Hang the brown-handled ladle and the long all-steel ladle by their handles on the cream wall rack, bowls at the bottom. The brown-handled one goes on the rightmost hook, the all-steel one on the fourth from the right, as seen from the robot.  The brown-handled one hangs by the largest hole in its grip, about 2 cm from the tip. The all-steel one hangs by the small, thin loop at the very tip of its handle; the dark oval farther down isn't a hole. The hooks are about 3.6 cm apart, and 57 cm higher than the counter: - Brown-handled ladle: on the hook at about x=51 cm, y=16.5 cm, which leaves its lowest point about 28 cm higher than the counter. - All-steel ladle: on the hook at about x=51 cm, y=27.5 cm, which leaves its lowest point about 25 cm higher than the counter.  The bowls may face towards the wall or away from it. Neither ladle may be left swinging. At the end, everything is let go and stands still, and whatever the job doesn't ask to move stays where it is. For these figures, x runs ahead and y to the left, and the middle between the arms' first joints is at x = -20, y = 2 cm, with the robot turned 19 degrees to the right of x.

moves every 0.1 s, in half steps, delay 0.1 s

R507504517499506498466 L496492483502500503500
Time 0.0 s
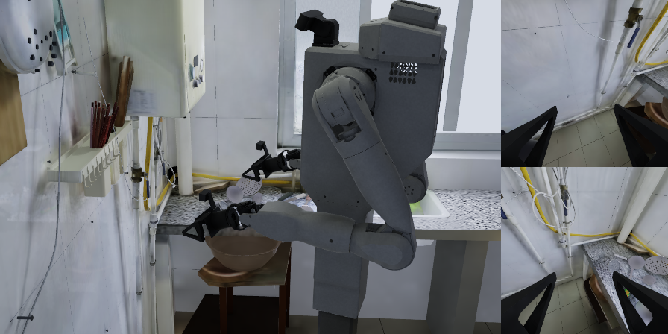C520 R495688755414536537539498592089e638678687 L448691637414537534537502593090e598677583

R511508531496510498466 L490480471503500508500
R519514554495518496478 L486470450503502512500
R523518564492520496500 L486462442506502513500
R529518579489526495500e476510504 L480454427507502517500
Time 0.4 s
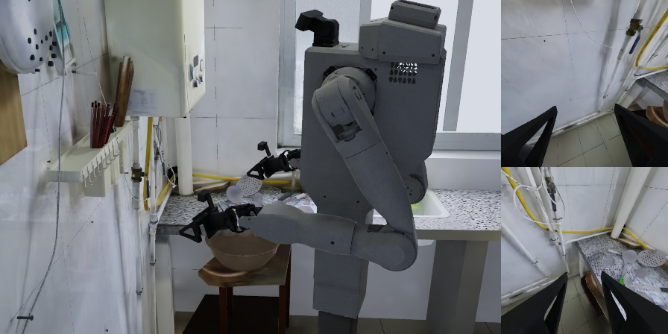C520 R499692765420540545549499587053e636678686 L446685628411530535537501593090e598676579

R534522588488530496500e472512509 L478448421508504519500
R543528601487536494500 L474446414509504521500
R550532611484540494500 L470448412509502521500
R549536609481542496500e438520505 L468448416509504521500
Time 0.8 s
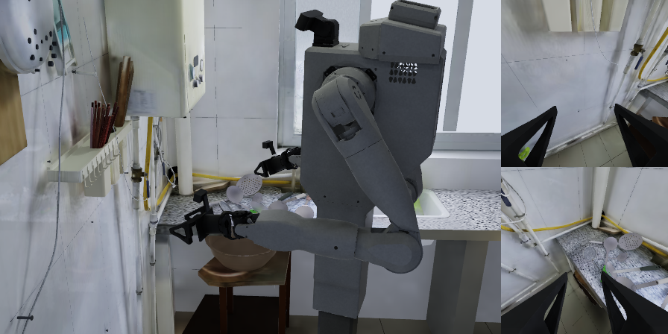C520 R510698786437550560570503571053e629681686 L441674611409514539539500592090e597674571

R548536608480542499500e440520521 L465450415509504521500
R554536613480542499500 L462446415510504522500
R561534616481546501500 L459446417510504522500
R553538604478546503500e422516535 L454444420510504522500
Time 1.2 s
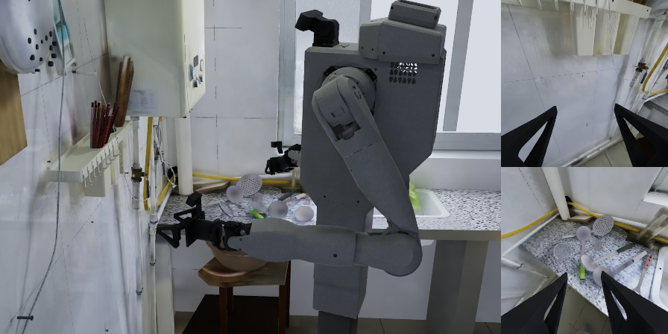C520 R525707810460560570590509544053e616685689 L434664593409498542542499591090e592674565

R547542599476544504500e431514551 L449442421510504522500
R553542604478542503500 L443444422510504522500
R571538616479546502500 L439444423510504522500
R556542602476544507500e422504571 L433442429510504522500
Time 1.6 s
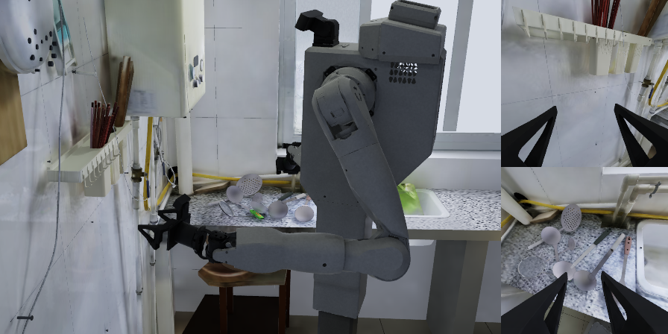C520 R541718830483571568599514510053e600687697 L425654576412481544544499590090e580675560

R548548593474542508500e427498582 L431440433510504522500
R546546590478538507500 L429446444508506519500
R558540591480540506500 L430452453506504516500
R539538573481532508500 L436460466503502512500
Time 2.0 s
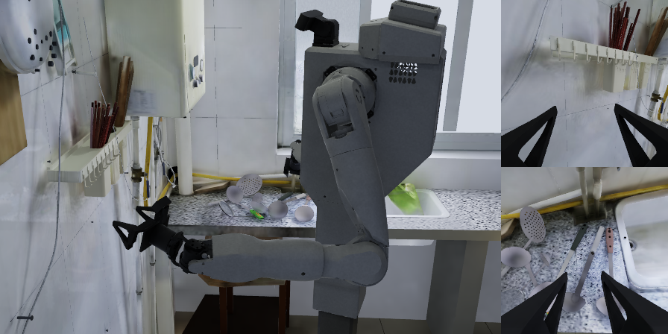C520 R554730845500583556596516478053e586686710 L412645564416468545547500588090e565676557

R528538560484526508500 L441466477505502511500
R521532549487520509500 L452476489504502507500
R522532540487518506500 L460482493
R521524532489514505500 L478488503
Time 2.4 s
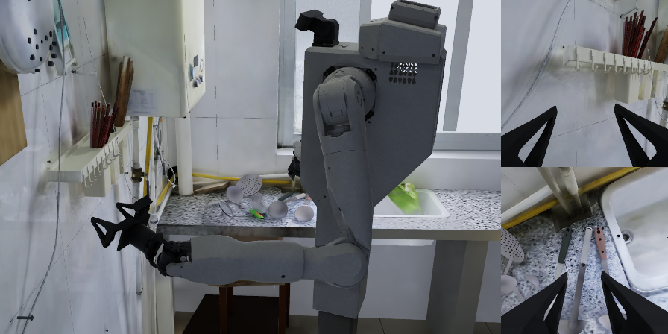C520 R559739854504589546591516461053e578684722 L403639560418463544547500588090e554676555

R514520524492512506500 L492492503
R503506515498506504500
R495496511e486494507
R496492508e487496502
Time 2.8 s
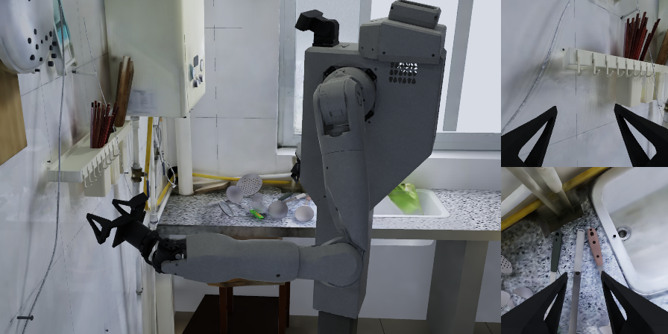C520 R562743856505591542588515456053e575682727 L402638560419463544548500588090e552676555

R494492506
R493492504
R496494505
R498494504
